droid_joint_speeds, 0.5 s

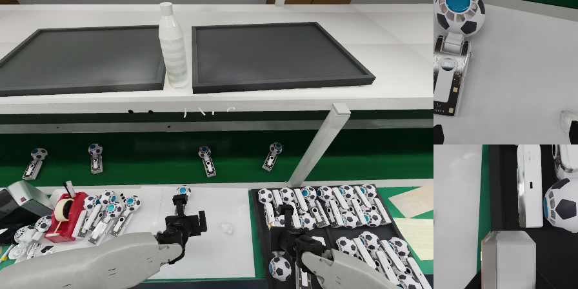R joints 6 -48 43 124 -82 -26 -58, 352 -145 136, 47 11 -87, 2 -99 -12, 28. L joints 28 59 -81 -120 92 -4 -54, 403 157 134, 61 -11 -79, 6 -98 18, 90. Torso joints -170. Base. Camera 160 59 862, 63 0 -78, 0 -100 0

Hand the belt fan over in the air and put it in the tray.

[0.20, -0.03, 0.03, -0.09, 0.28, -0.03, 0.08, 1.00, -0.03, 0.12, -0.12, 0.07, -0.35, 0.00, 0.10, 0.01, 0.000, 0.000, 0.000, 0.000]
